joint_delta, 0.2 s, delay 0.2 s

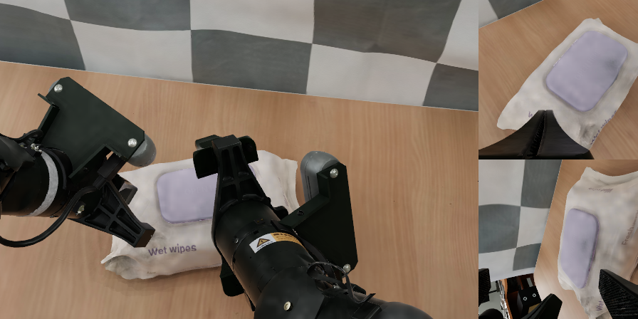R joints 53 69 -20 66 -22 40, 236 38 147, 75 43 -50, -44 -24 -86, 100. L joints 20 70 -29 -46 41 87, 250 144 106, 50 -32 -81, -54 -84 1, 0. Camera -124 -29 719, 57 8 -82, 14 -99 0

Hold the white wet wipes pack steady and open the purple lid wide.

R481598475348485650500 L488550541409432608500
